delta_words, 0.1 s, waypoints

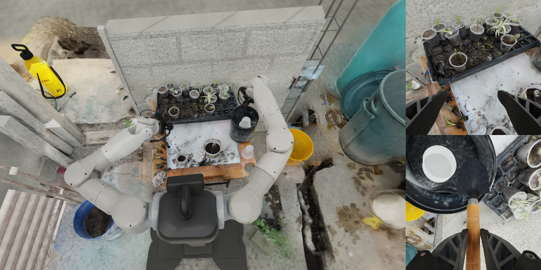R 260 1014 807, 2 91 40, -80 -23 55, 17. L -215 1008 647, 23 74 63, 94 -1 -34, 69. Camera 1328, -1 87 49, 100 1 0

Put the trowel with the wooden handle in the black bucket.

R down 13 near 2 cw 1 close 15 L right 0 tipaway 0 open 1
